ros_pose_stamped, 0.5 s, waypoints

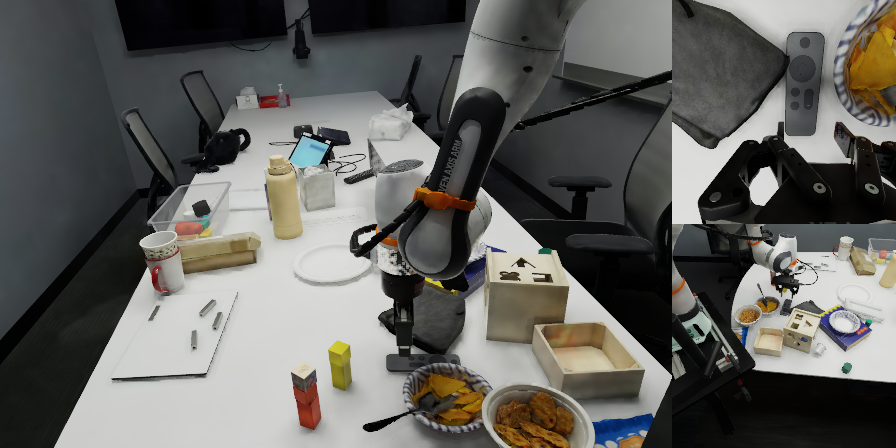R 516 10 62, 0 1 -100, -63 78 1, 61. Camera 86 540 625, 68 -61 -42, -70 -71 -8
pose: {position: {x: 0.5160, y: 0.0098, z: 0.0621}, orientation: {x: 0.335, y: -0.942, z: -0.004, w: 0.001}}
gripper: {position: 0.0606}

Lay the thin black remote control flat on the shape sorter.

pose: {position: {x: 0.5211, y: 0.0092, z: 0.0128}, orientation: {x: 0.337, y: -0.941, z: 0.002, w: 0.002}}
gripper: {position: 0.0610}
